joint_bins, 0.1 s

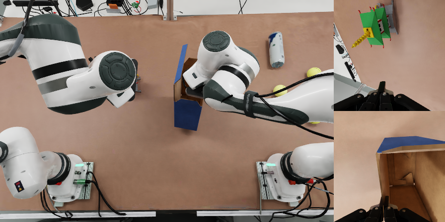R joints 4 -12 50 -128 2 121 -113, 303 -130 269, 9 -7 -99, 26 97 -5, 4. L joints -61 -26 -8 -125 31 82 23, 257 271 455, 42 45 -79, -90 11 -41, 0. Camera -81 21 1039, 35 1 -94, 0 -100 -1

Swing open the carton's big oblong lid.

127 132 135 129 121 132 137 0 129 132 133 135 124 130 136 0
